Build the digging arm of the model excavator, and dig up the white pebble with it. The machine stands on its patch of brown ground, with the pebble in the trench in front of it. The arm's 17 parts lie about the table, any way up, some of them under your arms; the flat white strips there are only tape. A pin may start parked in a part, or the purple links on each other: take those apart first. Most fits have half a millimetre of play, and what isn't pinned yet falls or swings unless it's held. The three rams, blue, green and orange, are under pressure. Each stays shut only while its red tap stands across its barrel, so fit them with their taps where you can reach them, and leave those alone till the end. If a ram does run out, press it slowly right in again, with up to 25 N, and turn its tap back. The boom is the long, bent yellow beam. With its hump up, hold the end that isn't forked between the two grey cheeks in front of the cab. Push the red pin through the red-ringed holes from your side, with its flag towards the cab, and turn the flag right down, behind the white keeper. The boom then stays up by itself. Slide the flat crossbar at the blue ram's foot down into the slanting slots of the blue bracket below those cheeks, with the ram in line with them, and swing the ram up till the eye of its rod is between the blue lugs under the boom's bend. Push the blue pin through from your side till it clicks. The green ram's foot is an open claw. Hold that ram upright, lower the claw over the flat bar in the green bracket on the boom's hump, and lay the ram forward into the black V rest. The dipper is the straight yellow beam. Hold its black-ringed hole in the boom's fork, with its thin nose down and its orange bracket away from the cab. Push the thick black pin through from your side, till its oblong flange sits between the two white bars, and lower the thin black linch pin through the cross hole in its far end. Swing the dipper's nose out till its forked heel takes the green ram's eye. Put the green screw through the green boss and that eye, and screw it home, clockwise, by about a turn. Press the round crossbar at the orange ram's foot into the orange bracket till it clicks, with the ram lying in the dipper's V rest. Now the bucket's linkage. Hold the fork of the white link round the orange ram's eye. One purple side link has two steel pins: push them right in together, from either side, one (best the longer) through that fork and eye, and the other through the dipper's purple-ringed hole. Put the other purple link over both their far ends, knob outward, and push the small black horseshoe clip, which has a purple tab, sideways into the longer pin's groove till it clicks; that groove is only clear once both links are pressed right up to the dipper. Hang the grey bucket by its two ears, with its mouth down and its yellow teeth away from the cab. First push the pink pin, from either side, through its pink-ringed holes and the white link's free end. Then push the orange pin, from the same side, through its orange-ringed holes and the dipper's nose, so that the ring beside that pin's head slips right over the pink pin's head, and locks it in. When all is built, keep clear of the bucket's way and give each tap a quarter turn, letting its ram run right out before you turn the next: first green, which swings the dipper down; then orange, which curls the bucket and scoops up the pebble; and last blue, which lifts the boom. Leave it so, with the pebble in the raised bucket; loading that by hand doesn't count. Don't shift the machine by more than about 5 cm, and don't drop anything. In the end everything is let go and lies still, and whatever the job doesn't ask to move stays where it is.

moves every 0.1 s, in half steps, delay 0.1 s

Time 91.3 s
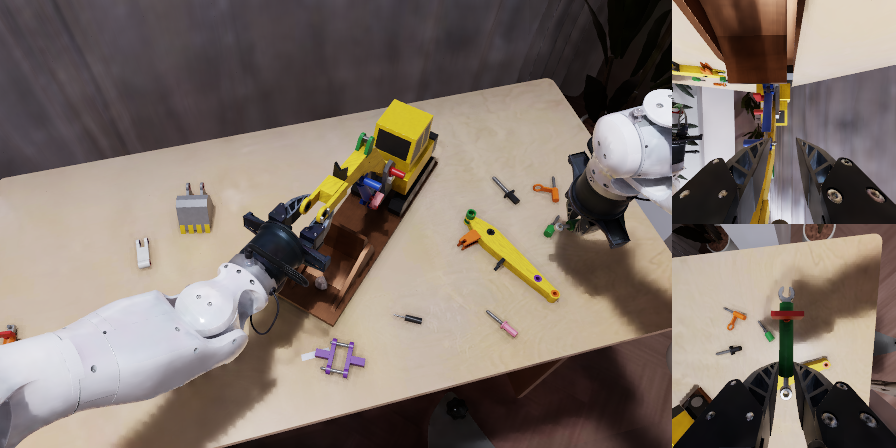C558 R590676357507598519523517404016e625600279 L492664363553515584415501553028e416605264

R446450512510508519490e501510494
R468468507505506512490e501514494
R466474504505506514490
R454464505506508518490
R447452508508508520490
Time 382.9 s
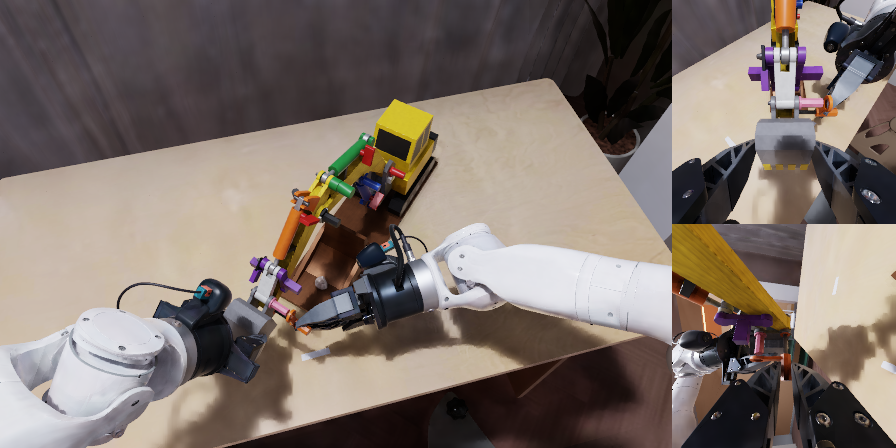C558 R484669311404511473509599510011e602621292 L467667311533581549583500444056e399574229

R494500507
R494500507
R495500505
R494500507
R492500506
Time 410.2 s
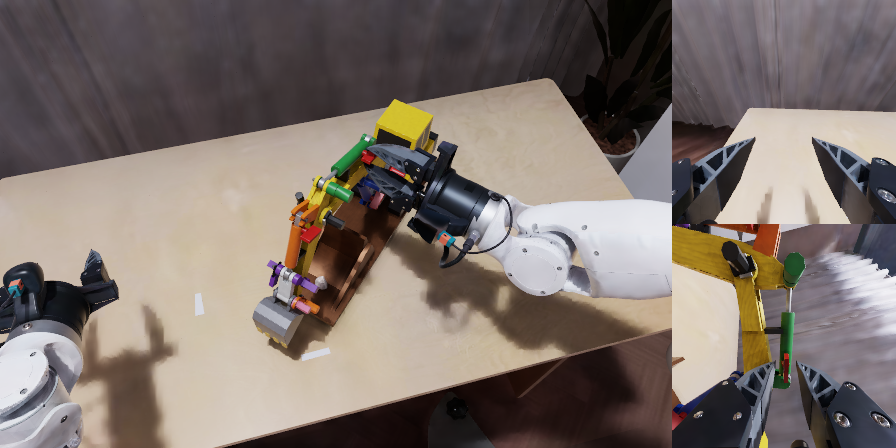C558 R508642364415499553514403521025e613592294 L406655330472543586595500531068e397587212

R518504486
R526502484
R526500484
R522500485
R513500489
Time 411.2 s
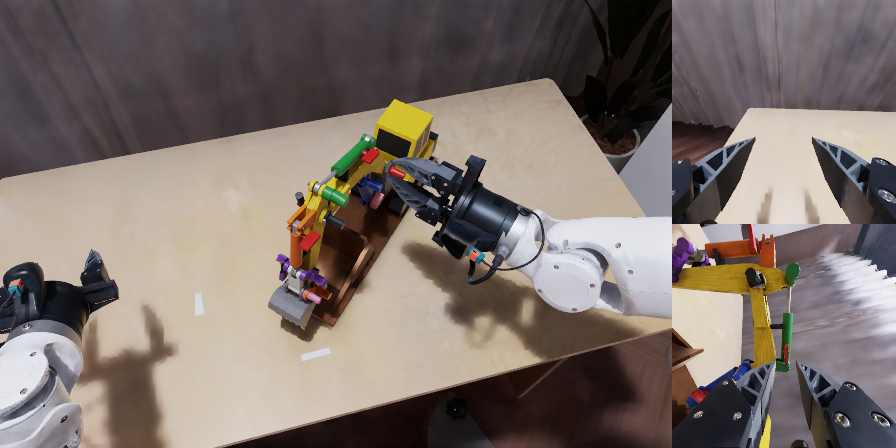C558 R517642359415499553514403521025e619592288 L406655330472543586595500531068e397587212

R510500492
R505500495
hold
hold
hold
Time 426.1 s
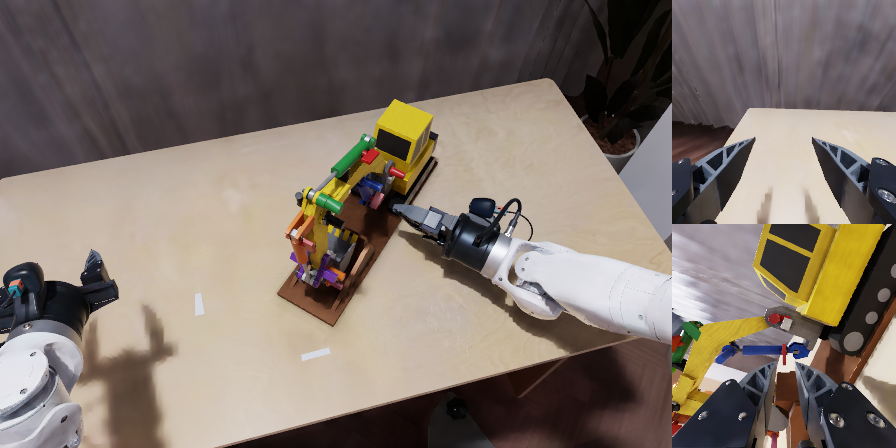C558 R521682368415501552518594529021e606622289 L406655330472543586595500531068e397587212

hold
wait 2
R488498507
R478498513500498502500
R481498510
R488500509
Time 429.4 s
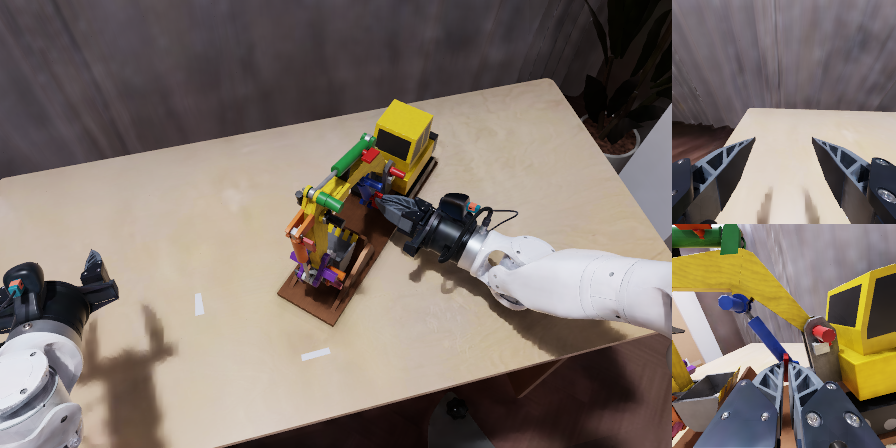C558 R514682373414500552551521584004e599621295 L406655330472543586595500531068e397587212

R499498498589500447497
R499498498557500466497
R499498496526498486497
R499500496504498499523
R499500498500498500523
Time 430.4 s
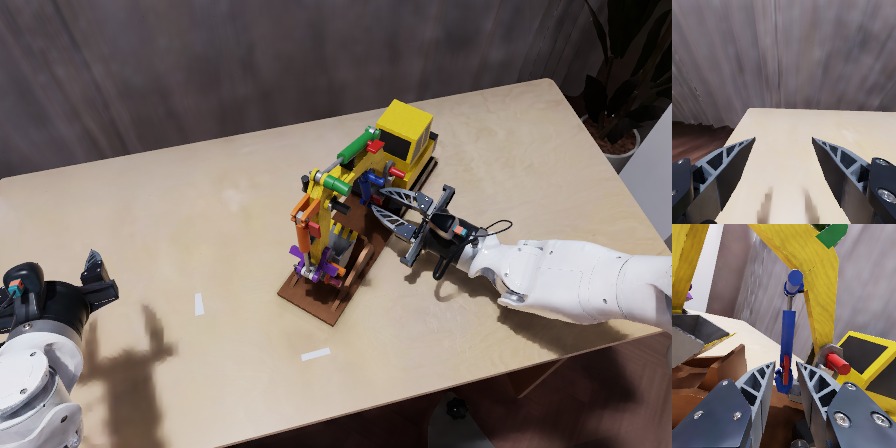C558 R514681373415500552549467580025e598620296 L406655330472543586595500531068e397587212

R510504492
R520502484
R530504478e535506475
R528504478e536510471
R526502486
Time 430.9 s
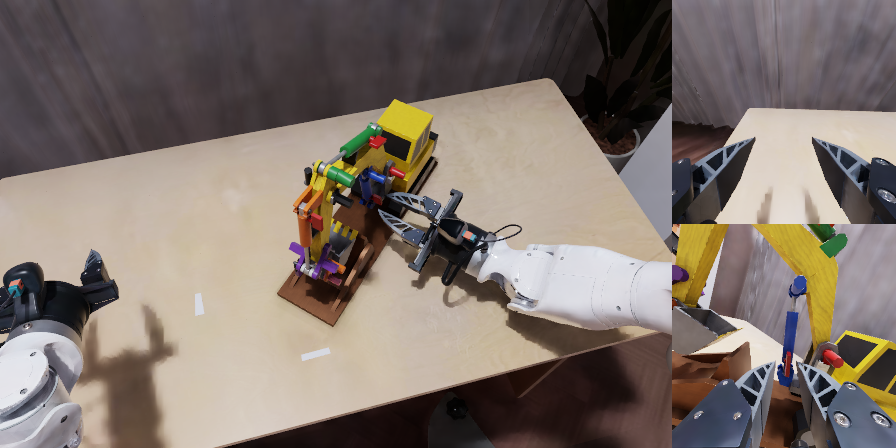C558 R518681370414500552549466581025e601620294 L406655330472543586595500531068e397587212

R515502489
R513502489
R513502489
R515504489e517508481
R513504489e518512477
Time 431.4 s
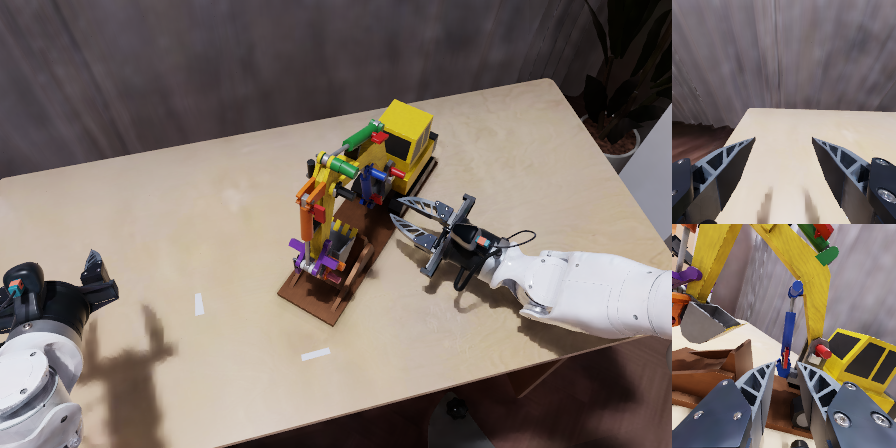C558 R522681367414500551548466581025e605620291 L406655330472543586595500531068e397587212

R514502491
R512502493
R508502494
R503502495
R499502496
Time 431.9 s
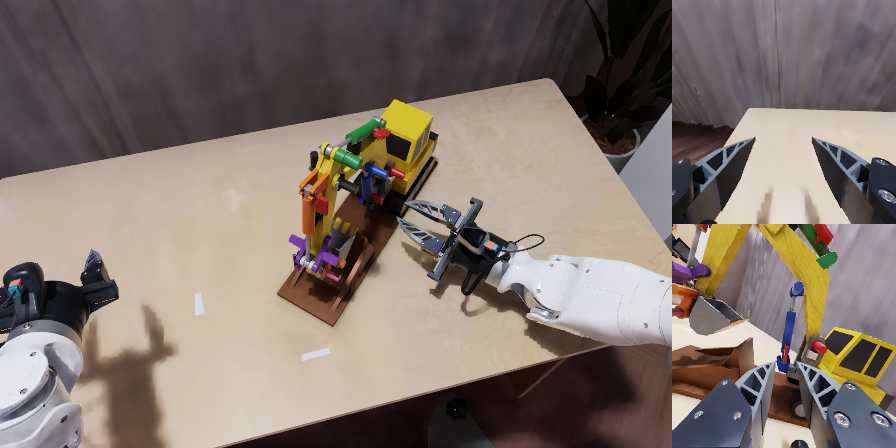C558 R524681367415500552549467580025e608621288 L406655330472543586595500531068e397587212

hold
hold
hold
hold
hold
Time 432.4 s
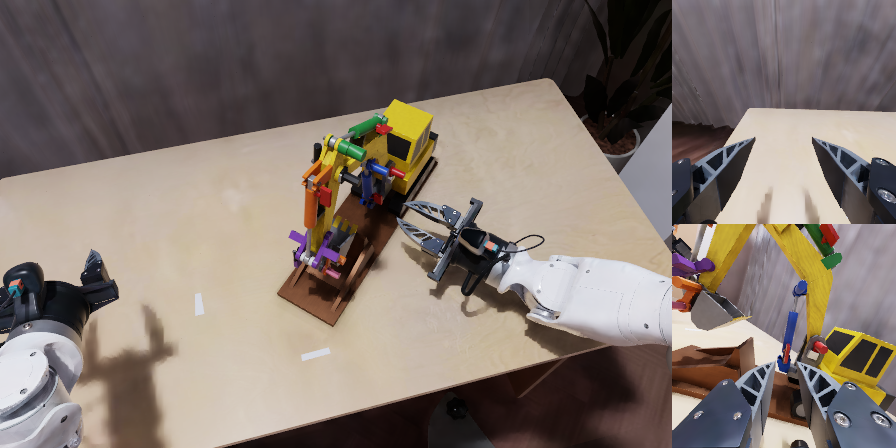C558 R524681366415500552549467581025e608621288 L406655330472543586595500531068e397587212

hold
hold
hold
hold
hold
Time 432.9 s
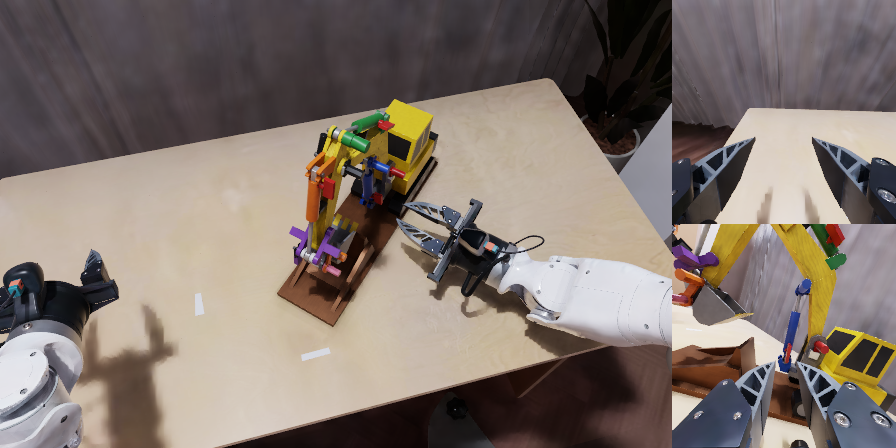C558 R524681366414500552549467581025e608621288 L406655330472543586595500531068e397587212

hold
hold
hold
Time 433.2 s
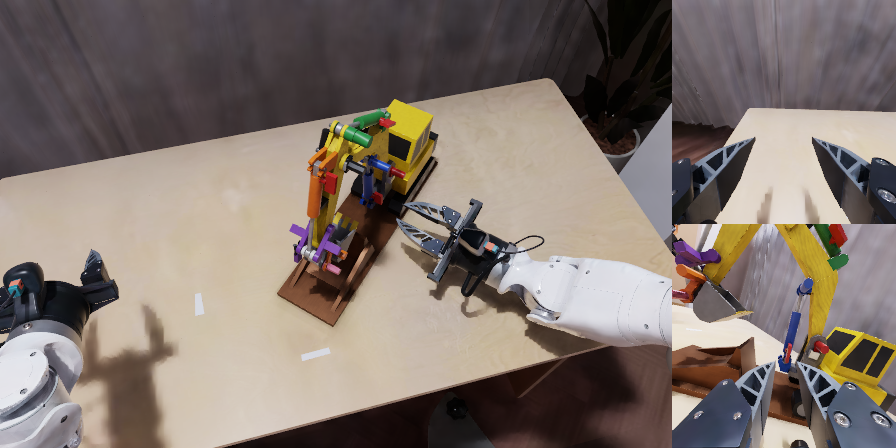C558 R524681366414500552549467581025e608621288 L406655330472543586595500531068e397587212

hold
hold
hold
hold
hold
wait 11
done
